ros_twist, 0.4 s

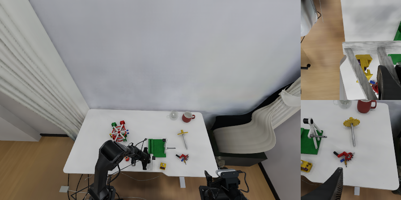R 93 -302 346, 75 5 -66, 9 -100 2, 100. L 216 49 103, 5 -44 -90, 100 -3 7, 11. Camera -63 62 1103, 66 -1 -75, 1 -100 2

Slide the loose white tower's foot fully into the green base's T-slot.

right_twist: {linear: {x: 0.000, y: 0.000, z: 0.000}, angular: {x: 0.00, y: 0.00, z: 0.00}}
right_gripper: {position: 0.100}
left_twist: {linear: {x: 0.006, y: -0.002, z: -0.024}, angular: {x: -0.02, y: 0.06, z: 0.04}}
left_gripper: {position: 0.000}
